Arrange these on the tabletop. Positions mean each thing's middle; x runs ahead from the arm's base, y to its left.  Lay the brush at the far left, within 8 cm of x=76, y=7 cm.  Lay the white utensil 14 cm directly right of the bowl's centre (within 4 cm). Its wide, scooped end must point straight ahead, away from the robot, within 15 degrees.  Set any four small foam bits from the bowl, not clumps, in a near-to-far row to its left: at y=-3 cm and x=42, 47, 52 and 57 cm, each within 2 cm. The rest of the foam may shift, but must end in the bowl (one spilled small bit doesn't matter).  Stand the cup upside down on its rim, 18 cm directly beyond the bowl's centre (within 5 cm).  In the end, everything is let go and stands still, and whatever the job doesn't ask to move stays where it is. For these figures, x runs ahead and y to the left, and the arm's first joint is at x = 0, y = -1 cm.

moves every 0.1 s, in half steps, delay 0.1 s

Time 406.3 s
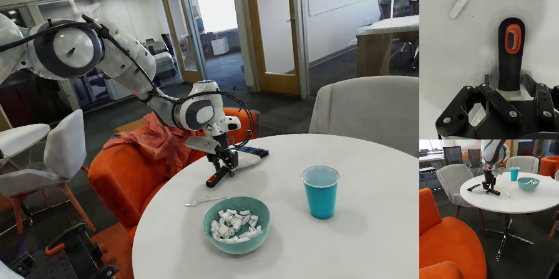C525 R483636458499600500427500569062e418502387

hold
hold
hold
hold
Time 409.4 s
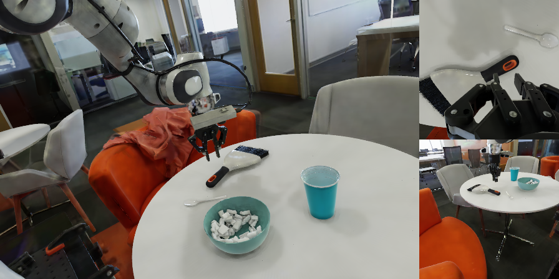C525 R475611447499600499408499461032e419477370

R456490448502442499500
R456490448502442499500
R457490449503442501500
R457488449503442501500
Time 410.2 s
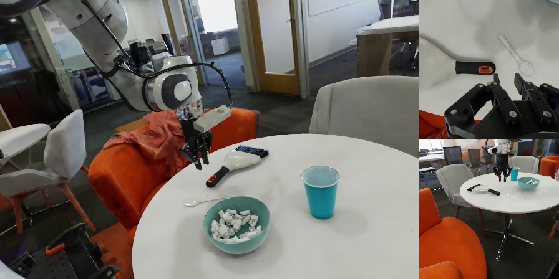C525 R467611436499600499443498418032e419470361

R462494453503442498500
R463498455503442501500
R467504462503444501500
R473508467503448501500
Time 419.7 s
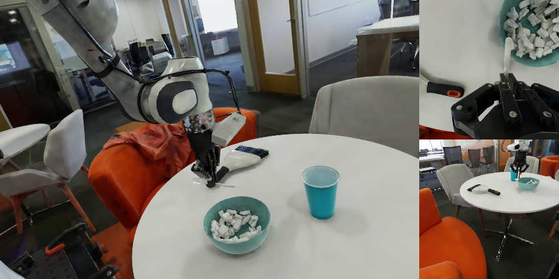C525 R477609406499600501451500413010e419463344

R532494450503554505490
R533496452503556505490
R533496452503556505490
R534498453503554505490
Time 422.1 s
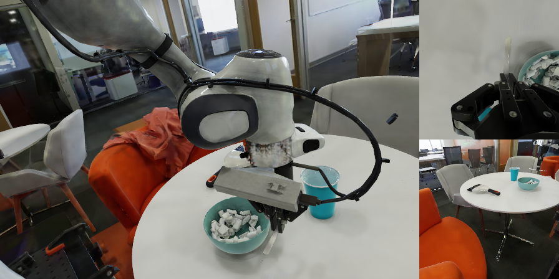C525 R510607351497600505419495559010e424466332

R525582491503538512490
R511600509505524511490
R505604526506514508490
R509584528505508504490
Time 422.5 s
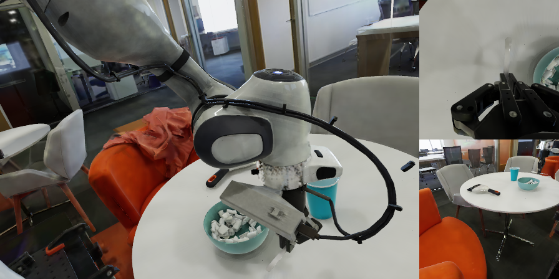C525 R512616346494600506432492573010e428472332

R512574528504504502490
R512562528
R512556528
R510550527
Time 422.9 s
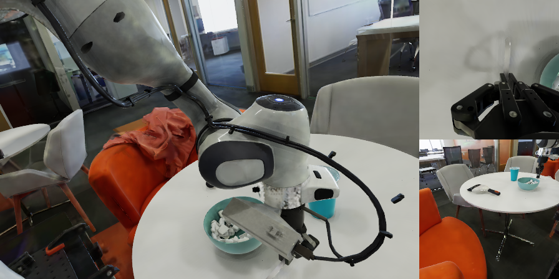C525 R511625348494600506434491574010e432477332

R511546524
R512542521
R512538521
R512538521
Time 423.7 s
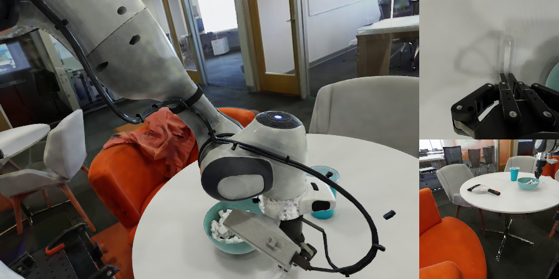C525 R510632349494600506434491574010e435481333

R512522518504502502515
R512520518504502502515
R512520518504502502515
R511520517504500502507
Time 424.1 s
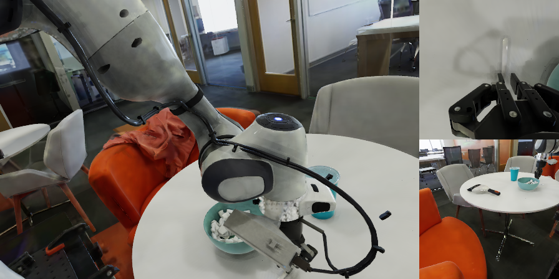C525 R510632349494600506434491575022e435482333

R509520518
R508518516
R507514514
R506512513
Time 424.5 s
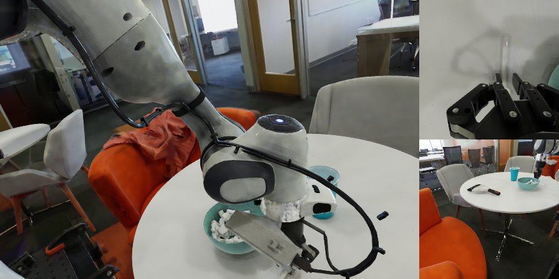C525 R511633350494600507434491575025e436483334

R505512511
R503512512
R503512512
R503512512
R505510511
R505510511
R504510509
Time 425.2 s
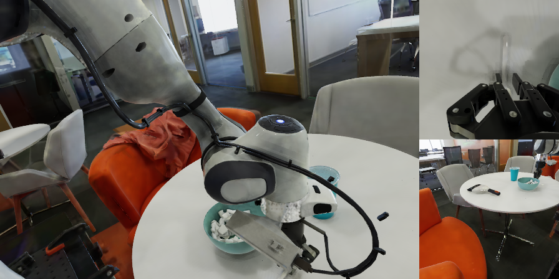C525 R511634350494600507434491575025e436483334

R502508511
R501508509
R500506507
R502504506
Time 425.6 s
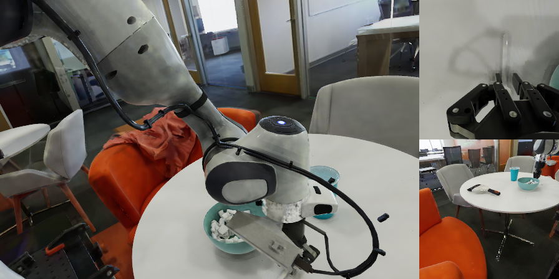C525 R511634351494600507435491575025e436484334

R501502504
R501502504
R499502506
R499502506
R499502506
R498502504
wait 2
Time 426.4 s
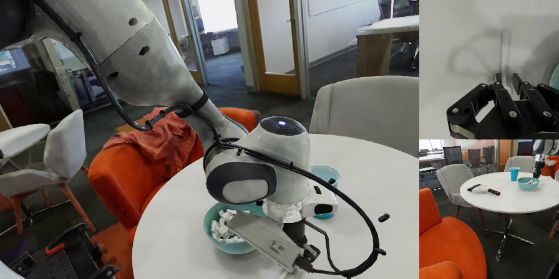C525 R512635351494600508434490575025e436485334

hold
hold
hold
hold
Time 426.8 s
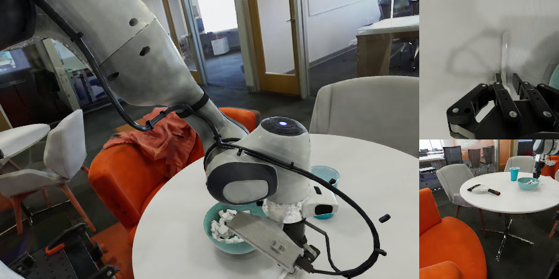C525 R512635351493599508434490574025e437485334

hold
hold
R504478495
R509456492
R510416486500496500506
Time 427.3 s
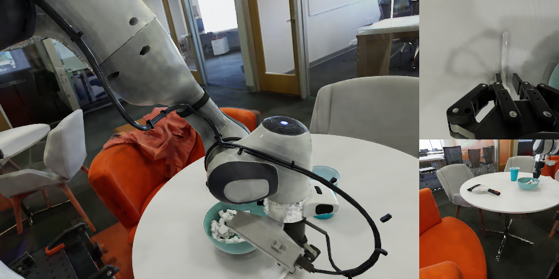C525 R512634352493599508434489574025e436484334

R509382482499492498506
R498366489495478496505
R483364499493464493500
R459392518488454493500
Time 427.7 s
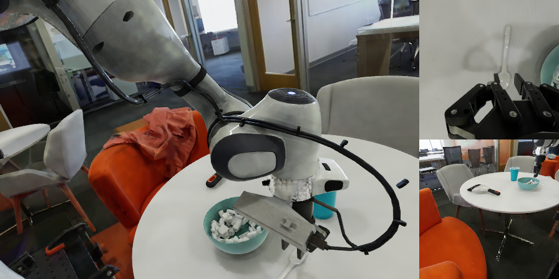C525 R517618351494600507428491568031e432476334

R439418531487450494500
R427448546487448494500
R422466556486446493500
R422480559486446493500
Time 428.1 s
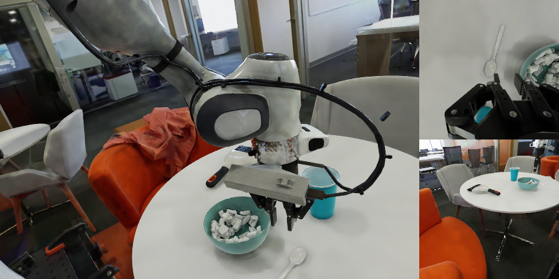C525 R511609358495600502414495551031e426469336

R426486561484448491500
R446488541489462491500
R449488543492462491500
R449488546492458491500
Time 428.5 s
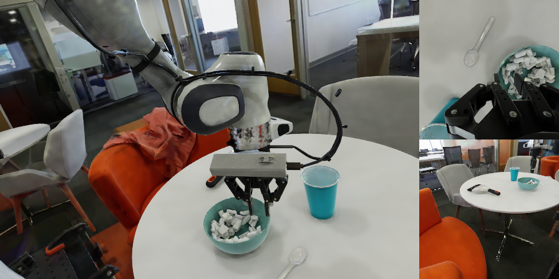C525 R502609368496600495404497529031e422465341

R461488531493466490500
R456488542492464491500
R453488545492460491500
R459488537493466493500
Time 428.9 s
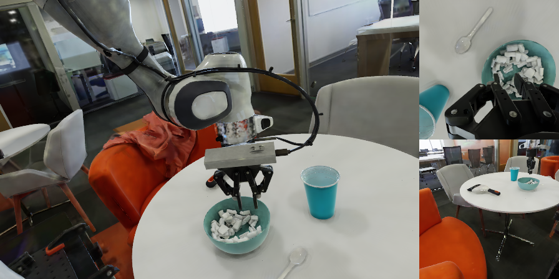C525 R497609375498600491401499511031e420464344

R462500533493462493500
R468510524491460494500
R476512514493466493500
R483520507496472493500
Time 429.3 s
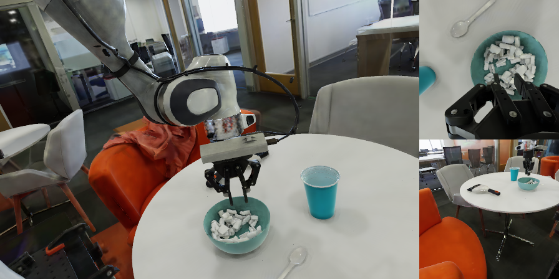C525 R491610382500599485400499491031e418464348

R491526501496476493500
R497530495497478495500
R499530496498480494500
R503522498498484494500
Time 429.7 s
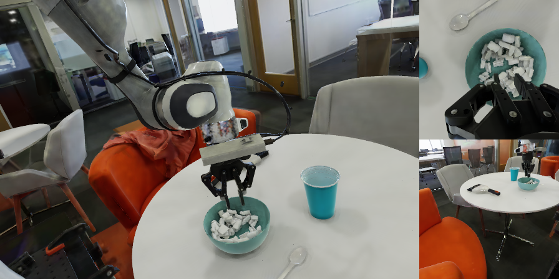C525 R489613382501598483402498481031e419465349

R504520499500486493500
R507518500500486493500
R507520500500486493500
R509518499500486493500
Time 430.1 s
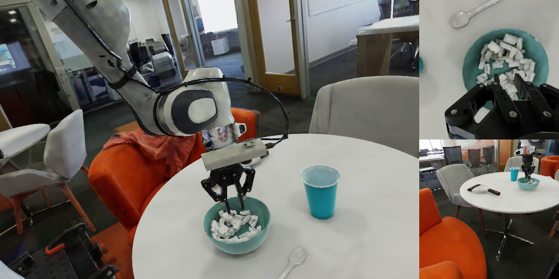C525 R489615381502598482403497477031e420466349

R508514502500490493500
R508508502500492493500
R509504503500494493500
R511502505502494492500
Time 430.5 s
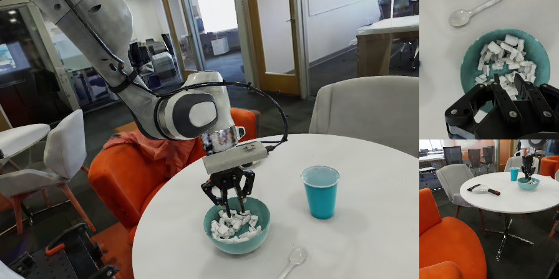C525 R489617381502598481404497474031e421467350

R511502505503496493500
R509502503503496493500
R509502503503496493500
R509502503503496493500
R509502503503496493500
R509502503503496493500
R506504501501496494500
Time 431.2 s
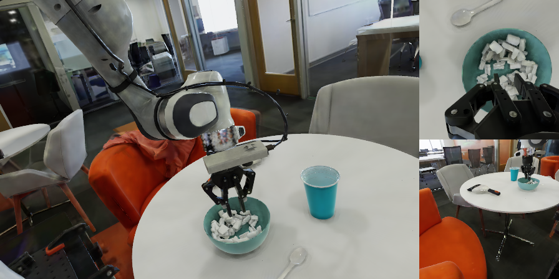C525 R490617381504598482404499473031e421467350

hold
R497502499
R496500501
R496500501
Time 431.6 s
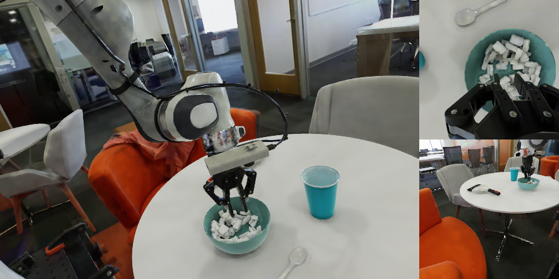C525 R491618381505598482404500471031e421467350

R496500501
R496500501
R496500501
R496500498
R496500498
R494498499
R494498499
R494498499
R494498499
R494498499
R494498499
R496498498
R496498498
R499496498
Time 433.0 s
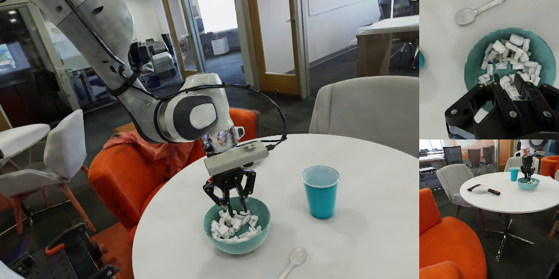C525 R490618381505598482404500471031e421467350

R499496498
R500496500
R500496500
R500496500
R500496500
R500496500
R500496500
R499496498
R499496498
R499496498
R499496498
R499496498
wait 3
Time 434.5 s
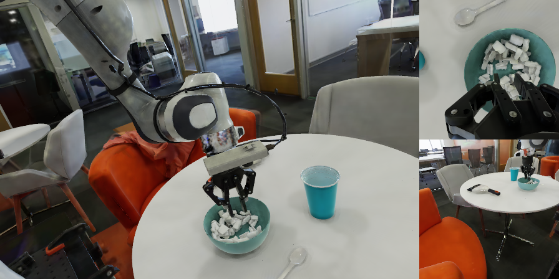C525 R490617381506598482404500472031e421467350

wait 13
R500520500e509512506
R501558497e527536518
R501578497e534550523
R503570501e533546521
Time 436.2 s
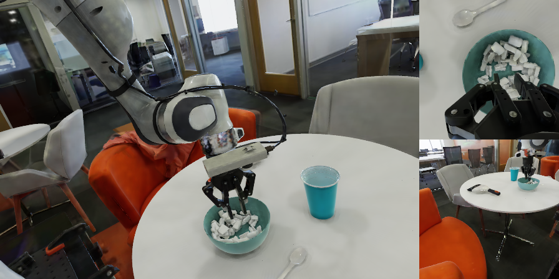C525 R490619380505598481404500472031e421468351

R507552507
R514528510
R519514511
R519510511
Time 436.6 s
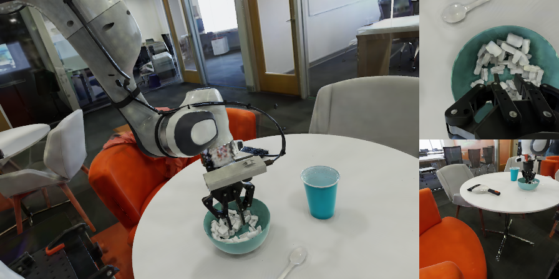C525 R488626380505598481404499472031e424471352

R517512511
R516512509
R516514509
R516514509
R514514510
R513514508
R513514508
R513514508
R513514508
R513514508
R513514508
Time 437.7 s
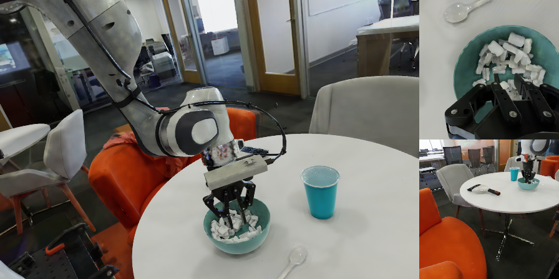C525 R489626380505598481404500472031e424472353

R512510507
R508508504
R506504501
hold
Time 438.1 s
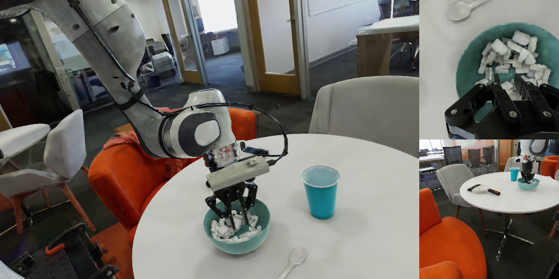C525 R490627381505598482404500472031e425473353

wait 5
R500510500
R501520497
R501520497
R501522497
R502520499
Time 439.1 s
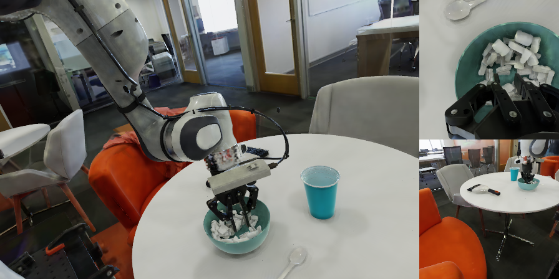C525 R490629380505598482404500472031e426475353

R502520499
R503514501
R502514499
R503516498
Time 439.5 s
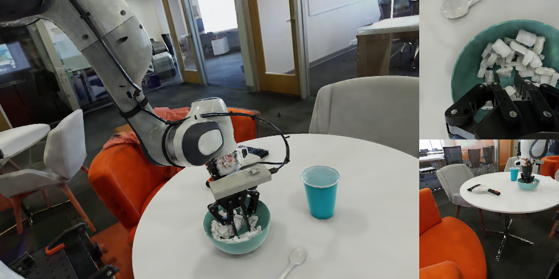C525 R490632380505598482404500472031e427477354

R503518498
R503514498
R502508499
hold
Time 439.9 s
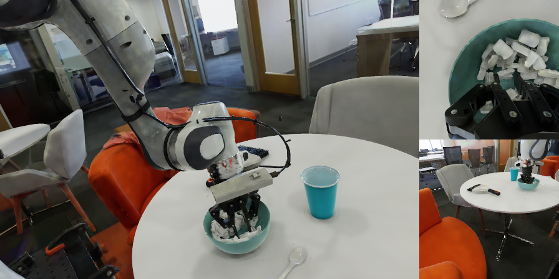C525 R490634379505598482404500472031e428478354

hold
hold
hold
hold
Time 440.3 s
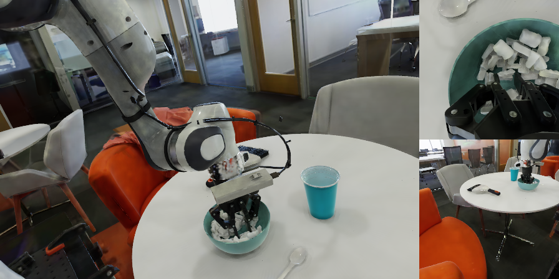C525 R491635379505598482404500472031e428478355

hold
hold
hold
R500498500500500500468
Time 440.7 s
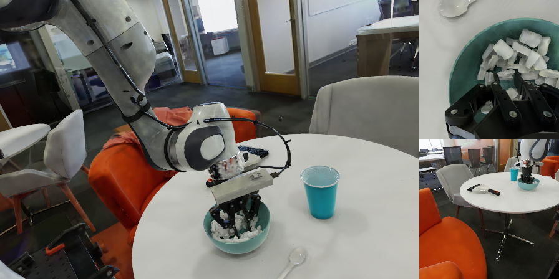C525 R491635380505598482404500472031e428478355

R500498500500500500468
R500498500500500500471
R500500500500500500477
R500500500500500500477
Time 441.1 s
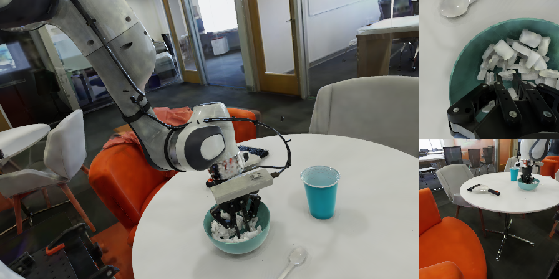C525 R491635380506598482404500472023e428478355

R500500500500500500477
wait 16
R498478501
R498454501
R491426497
R479404494498504501490
R450418483498514504490
R428440475499522506490
